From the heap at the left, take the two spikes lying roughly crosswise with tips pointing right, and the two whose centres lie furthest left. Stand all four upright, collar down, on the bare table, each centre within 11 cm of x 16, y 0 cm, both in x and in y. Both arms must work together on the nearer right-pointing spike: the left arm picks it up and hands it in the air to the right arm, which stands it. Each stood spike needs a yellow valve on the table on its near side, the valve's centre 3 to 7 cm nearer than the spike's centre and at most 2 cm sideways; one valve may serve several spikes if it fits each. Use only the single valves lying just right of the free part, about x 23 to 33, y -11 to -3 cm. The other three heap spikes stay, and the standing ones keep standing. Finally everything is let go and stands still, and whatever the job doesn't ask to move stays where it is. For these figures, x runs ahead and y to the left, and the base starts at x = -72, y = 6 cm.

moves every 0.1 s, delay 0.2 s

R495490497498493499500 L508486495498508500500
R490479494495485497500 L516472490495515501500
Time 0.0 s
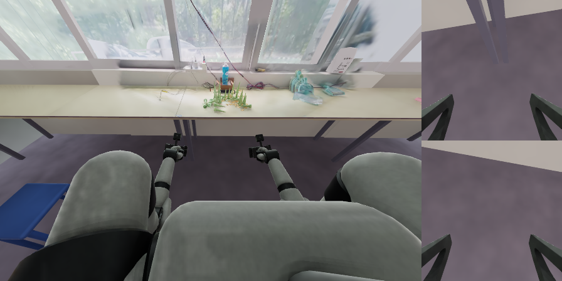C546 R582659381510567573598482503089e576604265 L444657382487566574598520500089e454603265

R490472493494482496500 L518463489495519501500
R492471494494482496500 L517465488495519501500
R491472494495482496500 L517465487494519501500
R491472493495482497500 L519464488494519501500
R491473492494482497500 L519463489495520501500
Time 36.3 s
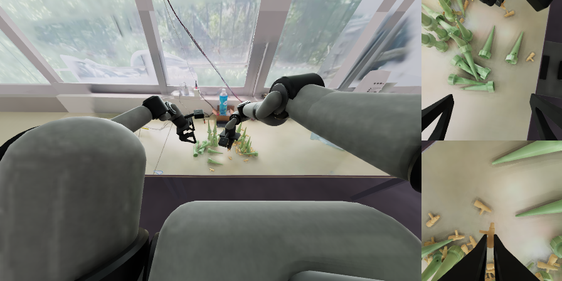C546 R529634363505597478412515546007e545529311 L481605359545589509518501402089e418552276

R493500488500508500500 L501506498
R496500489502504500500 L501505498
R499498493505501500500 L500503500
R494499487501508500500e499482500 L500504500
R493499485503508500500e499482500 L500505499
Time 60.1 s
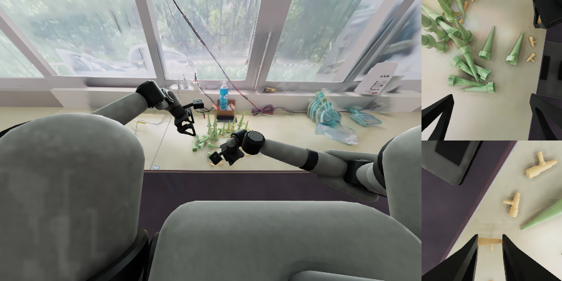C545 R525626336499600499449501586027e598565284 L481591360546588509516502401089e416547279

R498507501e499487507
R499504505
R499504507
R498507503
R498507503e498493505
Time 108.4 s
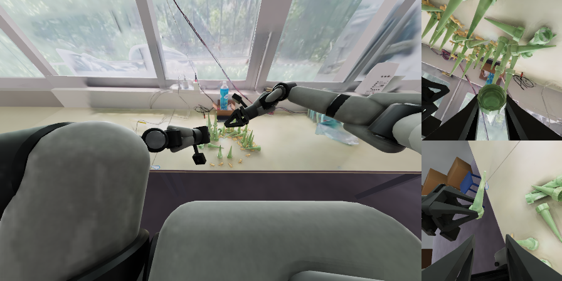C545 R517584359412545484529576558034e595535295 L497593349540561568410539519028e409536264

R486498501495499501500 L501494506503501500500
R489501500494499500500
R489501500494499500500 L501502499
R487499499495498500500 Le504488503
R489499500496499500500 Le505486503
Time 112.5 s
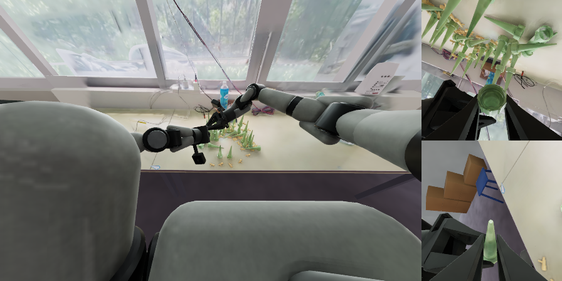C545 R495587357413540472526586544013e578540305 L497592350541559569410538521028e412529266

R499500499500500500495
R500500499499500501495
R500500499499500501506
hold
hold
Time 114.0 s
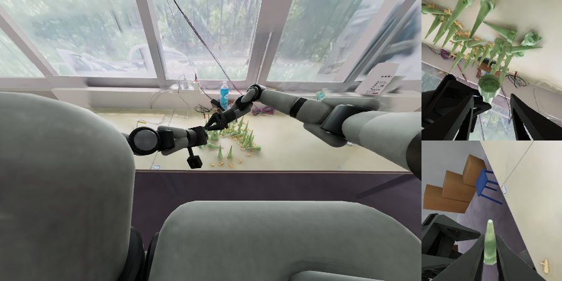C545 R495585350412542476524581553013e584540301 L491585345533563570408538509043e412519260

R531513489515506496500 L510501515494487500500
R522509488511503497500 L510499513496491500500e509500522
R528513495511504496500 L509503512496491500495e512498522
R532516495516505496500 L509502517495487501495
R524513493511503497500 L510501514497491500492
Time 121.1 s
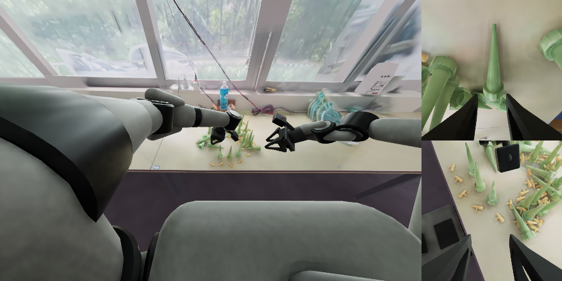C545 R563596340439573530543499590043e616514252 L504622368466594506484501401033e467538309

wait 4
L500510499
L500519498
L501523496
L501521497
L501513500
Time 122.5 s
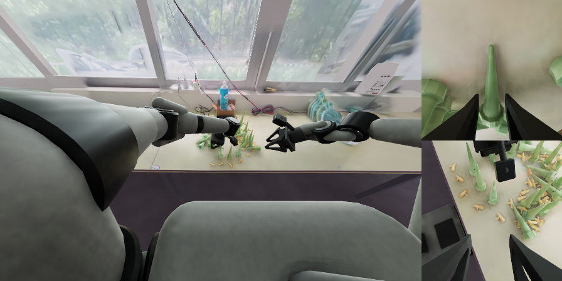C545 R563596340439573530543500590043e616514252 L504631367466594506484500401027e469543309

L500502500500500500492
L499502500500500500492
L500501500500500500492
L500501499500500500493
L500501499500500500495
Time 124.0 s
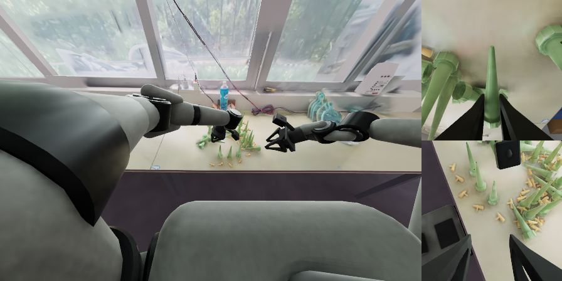C545 R563596340439573530543500590043e616514252 L504619367466594508482502402017e466536308

L498501498
L498500498
hold
hold
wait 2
L501497499500499492500
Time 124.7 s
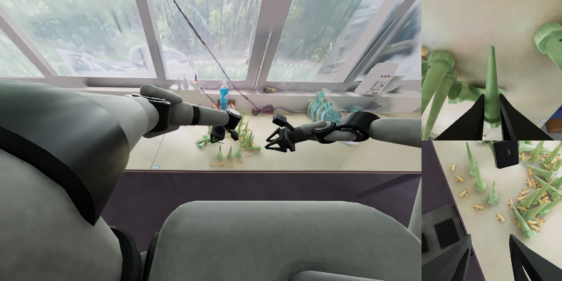C545 R563596340439573530543500590043e616514252 L504620366466594507483501401017e463536308

L501494498501497485500
L496493501503496482500
L494498497501496482500
L495501494500497482500
L496500495501497482500
L496501494502497482500
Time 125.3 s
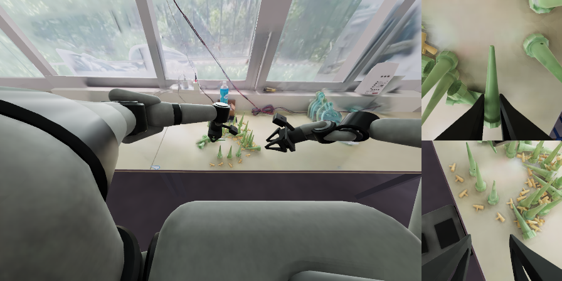C545 R563596340439573530543500590043e616514252 L505616364495600506490506401017e449538304

L496502493502496482500
L497503492501496482500
L497503492501497482500
L497503492501497482500
L497503492501496482500
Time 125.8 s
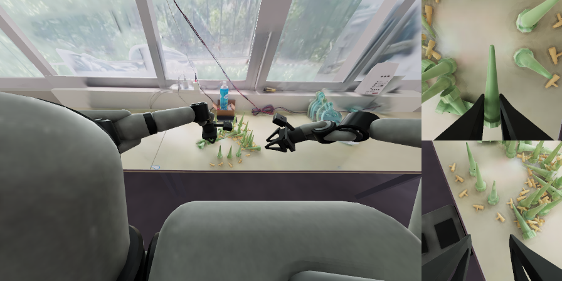C545 R563596340439573530543500590043e616514252 L505614361527596509498510400017e433546295

L497504492501496482500
L497504492501497481500
L497505492501496482500
L496505492501496482500
L499505491501496482500
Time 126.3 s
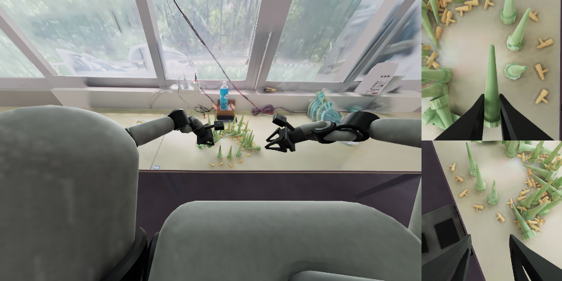C545 R563596340439573530543500590043e616514252 L504614357556582512507510401017e422553284

L497505492501496482500
L498505492502496482500
L498505493502496482500
L499506492501496482500
L499507494501495482500
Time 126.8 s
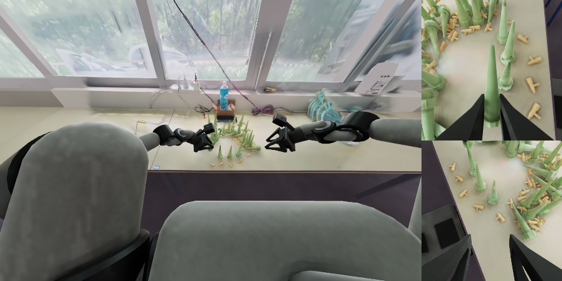C545 R563596340439573530543500590043e616514252 L505614352579559516515508401017e417559274

L497510496501495482500
L498510496500495482500
L500510498500495482500
L503508500501496481500
L503511499501498488500
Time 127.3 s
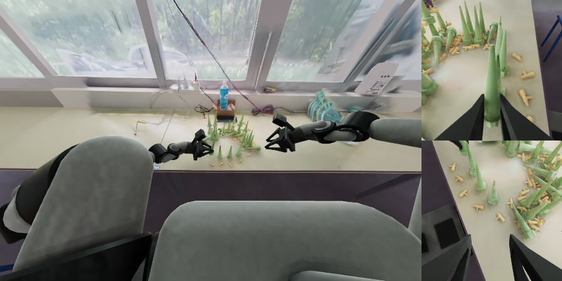C545 R563596340439573530543500590043e616514252 L504617349592532523523502403017e416567268

L501512500500499496500e507518494
L500509501
L499508502
L499509500
L499510500
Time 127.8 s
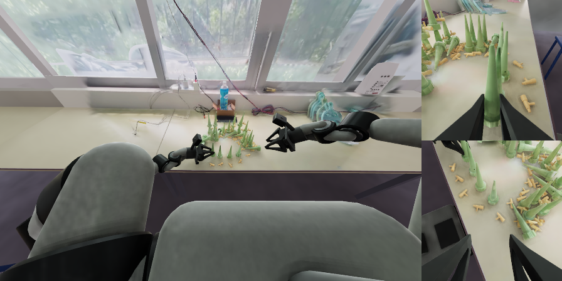C545 R563596340439573530543500590043e616514252 L505621349595521524525500403017e420575265

L499509501
L499508501
L499505501502500500520
L499502501502500500520
L499502501501499500512
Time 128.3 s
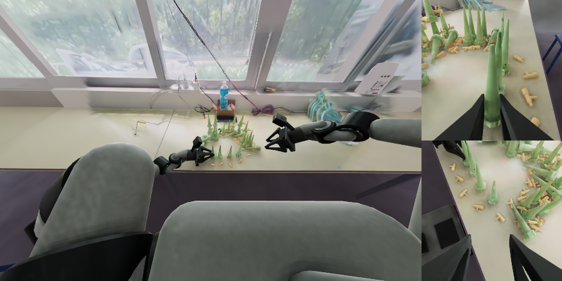C545 R563596340439573530543500590043e616514252 L505624349595522524525499403024e421577265

L499502501
L499502501
L499502501
hold
hold
hold
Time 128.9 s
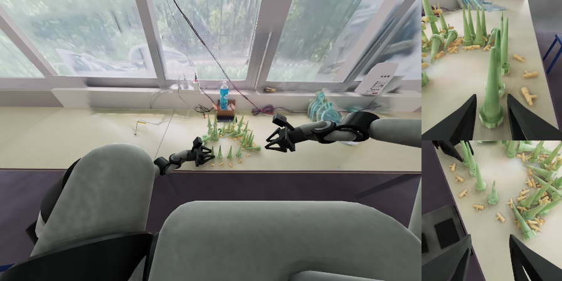C545 R563596340439573530543500590043e616514252 L505624349595521524525500403036e420576264

hold
L487496497
L476490494
L471485492498500508500
L476482491496500514500
L478477492495499517500
L478478491494499518500
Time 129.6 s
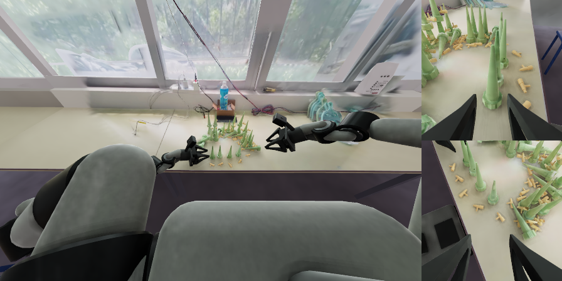C545 R563596340439573530543500590043e616514252 L496619347592530525526501403036e414566263

L478479490494499518500
L479478491495498517500
L479477491495498517500
L479478491494498517500
L478477494494498517500
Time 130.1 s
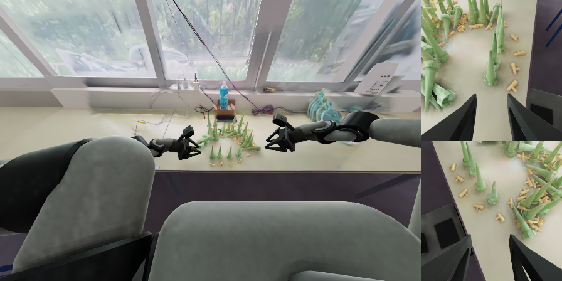C545 R563596340439573530543500590043e616514252 L486608343578558523528501404036e408541262

L478477495495499517500
L488485497497500510500
L497493498498500503500
L501501496
L502502495
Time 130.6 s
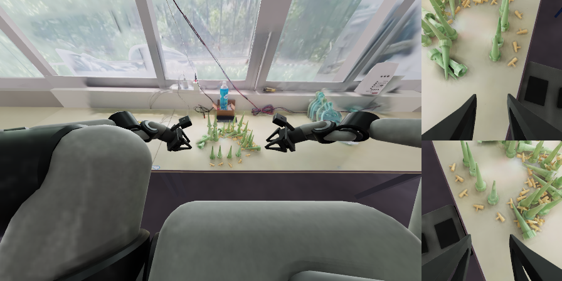C545 R563596340439573530543500590043e616514252 L477599342563575523530503405036e408526260

L502502495
L502502495
L502501496
L501501498
hold
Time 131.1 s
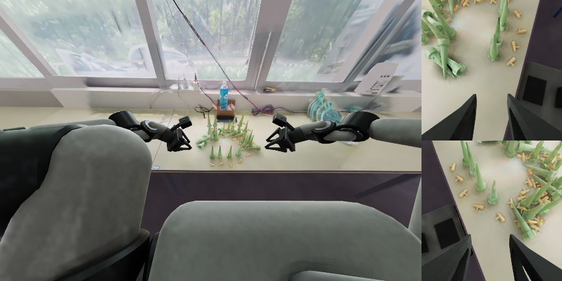C545 R563596340439573530543500590043e616514252 L478600341563575521530501405036e408526260

hold
hold
hold
hold
hold
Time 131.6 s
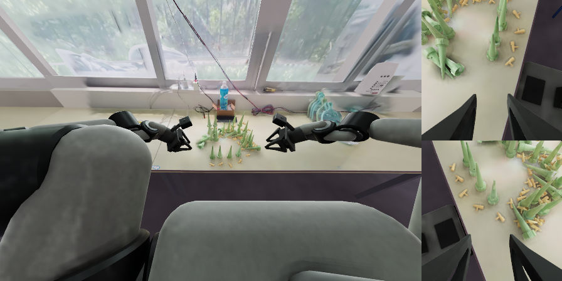C545 R563596340439573530543500590043e616514252 L478600341563575521530501405036e408526260

hold
hold
hold
hold
hold
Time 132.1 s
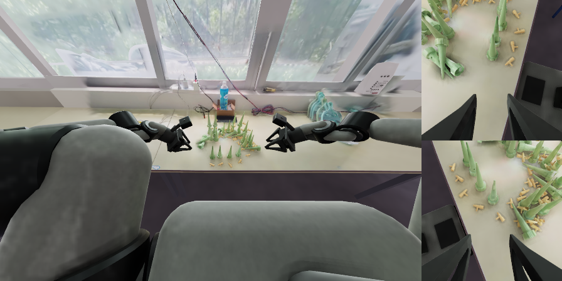C545 R563596340439573530543500590043e616514252 L478600341563575521530501405036e408526260

hold
hold
hold
hold
hold
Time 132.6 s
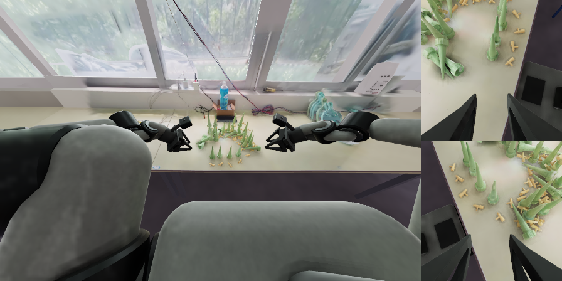C545 R563596340439573530543500590043e616514252 L478600341563575521530501405036e408526260

done
